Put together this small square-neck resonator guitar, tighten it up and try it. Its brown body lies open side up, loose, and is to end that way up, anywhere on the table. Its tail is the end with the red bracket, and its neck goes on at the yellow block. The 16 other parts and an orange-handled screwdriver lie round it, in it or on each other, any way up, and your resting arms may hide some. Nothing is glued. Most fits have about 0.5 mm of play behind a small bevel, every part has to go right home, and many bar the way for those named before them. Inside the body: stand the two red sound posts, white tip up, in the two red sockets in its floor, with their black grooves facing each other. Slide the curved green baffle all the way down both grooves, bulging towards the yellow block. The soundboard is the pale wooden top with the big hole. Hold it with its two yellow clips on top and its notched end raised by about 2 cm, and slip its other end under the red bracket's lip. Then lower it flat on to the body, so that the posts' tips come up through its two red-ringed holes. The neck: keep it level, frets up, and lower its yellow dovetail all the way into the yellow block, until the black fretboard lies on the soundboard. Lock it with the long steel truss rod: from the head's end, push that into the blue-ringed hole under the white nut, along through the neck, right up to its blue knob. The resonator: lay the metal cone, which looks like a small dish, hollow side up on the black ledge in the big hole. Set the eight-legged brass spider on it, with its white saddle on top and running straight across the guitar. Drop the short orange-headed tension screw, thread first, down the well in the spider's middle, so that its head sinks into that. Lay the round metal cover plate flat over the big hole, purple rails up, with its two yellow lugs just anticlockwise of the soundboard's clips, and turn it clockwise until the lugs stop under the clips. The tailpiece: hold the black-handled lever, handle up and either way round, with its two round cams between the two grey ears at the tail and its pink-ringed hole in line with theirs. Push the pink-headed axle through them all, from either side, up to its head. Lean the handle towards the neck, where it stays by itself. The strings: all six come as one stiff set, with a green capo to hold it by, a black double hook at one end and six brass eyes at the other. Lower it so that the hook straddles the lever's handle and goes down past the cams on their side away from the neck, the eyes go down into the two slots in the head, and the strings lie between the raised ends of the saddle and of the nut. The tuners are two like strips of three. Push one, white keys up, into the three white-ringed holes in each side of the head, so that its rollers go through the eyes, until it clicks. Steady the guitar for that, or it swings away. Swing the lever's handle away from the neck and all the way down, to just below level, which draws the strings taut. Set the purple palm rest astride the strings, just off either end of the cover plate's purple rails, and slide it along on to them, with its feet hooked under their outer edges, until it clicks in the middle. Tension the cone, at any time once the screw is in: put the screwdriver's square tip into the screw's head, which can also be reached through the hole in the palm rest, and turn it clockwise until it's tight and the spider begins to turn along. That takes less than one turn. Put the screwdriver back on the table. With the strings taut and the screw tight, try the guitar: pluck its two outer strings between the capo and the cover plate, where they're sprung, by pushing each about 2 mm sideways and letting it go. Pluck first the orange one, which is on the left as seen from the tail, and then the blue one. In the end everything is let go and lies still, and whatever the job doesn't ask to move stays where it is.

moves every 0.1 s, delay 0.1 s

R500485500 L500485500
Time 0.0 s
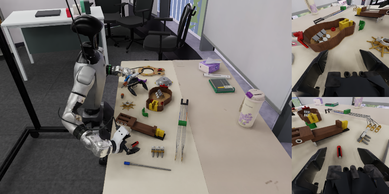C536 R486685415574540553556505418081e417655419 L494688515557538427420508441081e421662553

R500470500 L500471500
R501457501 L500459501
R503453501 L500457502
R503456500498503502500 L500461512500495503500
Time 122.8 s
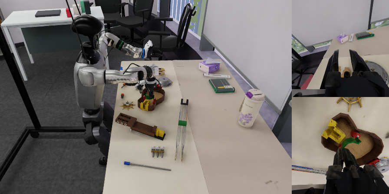C536 R505680493500600498478502598004e483624461 L526649576597514521517529406028e441622571

R500506500
R499509500
R498511500
R500500500500500500497
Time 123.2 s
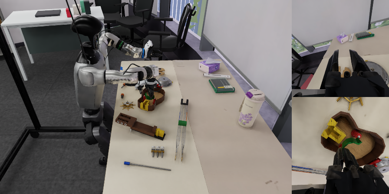C536 R506681493501600499479502598004e483624461 L526649576597514521517529406028e441622571

R500500500
hold
hold
hold
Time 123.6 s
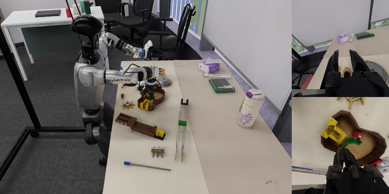C536 R506681493501600498479502598004e483624461 L526649576597514521517529406028e441622571

hold
R499502501
R499504501
R499505500
R499507500
R499508500501500501497
R499509499501500502497
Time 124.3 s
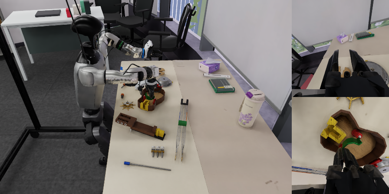C536 R506681493502600499479501598004e483624461 L526649576597514521517529406028e441622571

R497510499501499503497
R497512497
R500500500500500500497
hold
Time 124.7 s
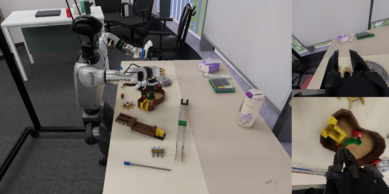C536 R506682493501600500477500597004e482625461 L526649576597514521517529406028e441622571

hold
hold
hold
R500503500
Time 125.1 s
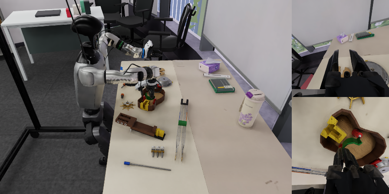C536 R506682493501600500477500597004e482625462 L526649576597514521517529406028e441622571

R500504500
R500506500
R499507500
R498508498
R500500500
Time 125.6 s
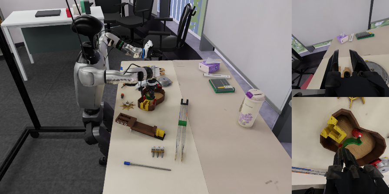C536 R507682493501600500477500597004e482625462 L526649576597514521517529406028e441622571

hold
hold
hold
hold
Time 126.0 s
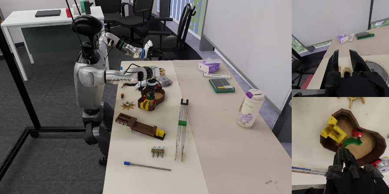C536 R507682493501600500477500597004e482625462 L526649576597514521517529406028e441622571

R500498500
R500495500
R500492500
R500490500
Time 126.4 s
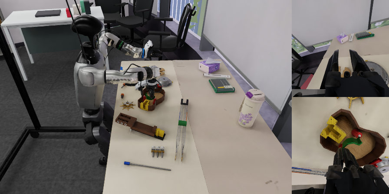C536 R506681493500600500478500598004e482625462 L526649576597514521517529406028e441622571

R501491500
R501493500
R502495501
R502495501
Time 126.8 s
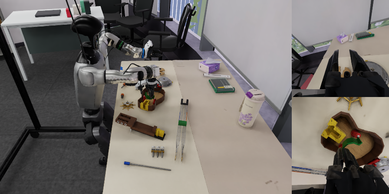C536 R506680493500600500478500598004e483624461 L526649576597514521517529406028e441622571

R502495501
R502495501
R501496501
R501498500
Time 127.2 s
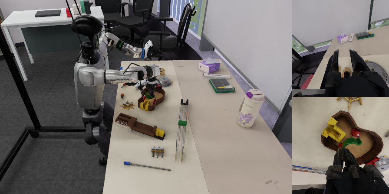C536 R506679493500600500478500598004e483623461 L526649576597514521517529406028e441622571

hold
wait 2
R499499500498499497497
R498499499495499494497
R498500499492499492497
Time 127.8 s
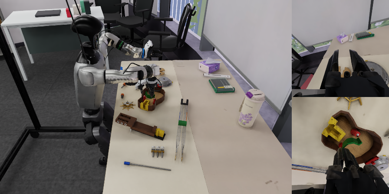C536 R506678493503600499477502597004e483623461 L526649576597514521517529406028e441622571

R498502498491499492497
R499502498493500495497
R499502499496499498497
hold
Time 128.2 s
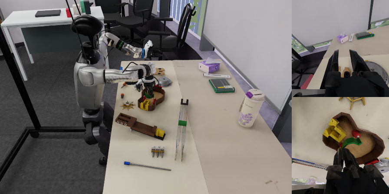C536 R505679493509599492477510597004e483622460 L526649576597514521517529406028e441622571

hold
hold
hold
hold
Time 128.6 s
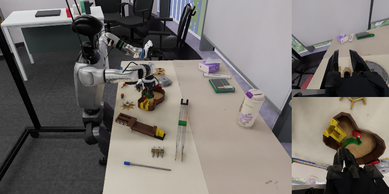C536 R505679493509599491477511597004e483622460 L526649576597514521517529406028e441622571

hold
R501500499500501499497
R501501499
hold
hold
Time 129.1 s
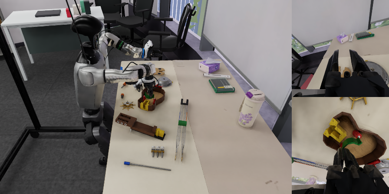C536 R506679493510599491477511597004e483622460 L526649576597514521517529406028e441622571

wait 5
R500502500
R500502500500501500497
R500503500
R500503501
